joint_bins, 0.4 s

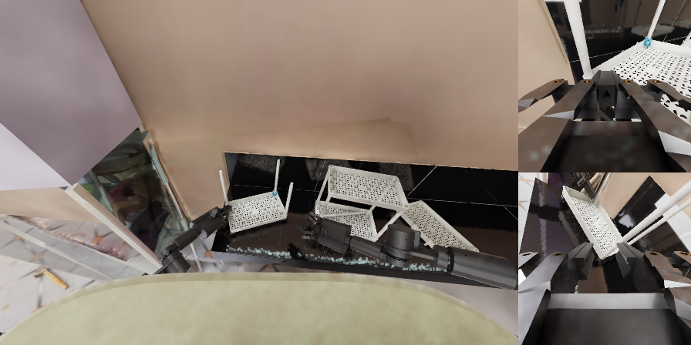R joints -52 43 9 -104 -7 16 20, 504 -172 140, 61 65 -47, 76 -30 57, 33. L joints -82 -90 124 -83 25 12 -21, 612 152 73, 79 -46 -41, -51 -86 -1, 0. Torso joints 198. Base. Camera 117 1 820, 71 0 -71, 0 -100 0

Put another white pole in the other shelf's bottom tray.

127 177 147 156 145 125 148 118 129 127 126 130 128 127 129 0 128 128 128 128
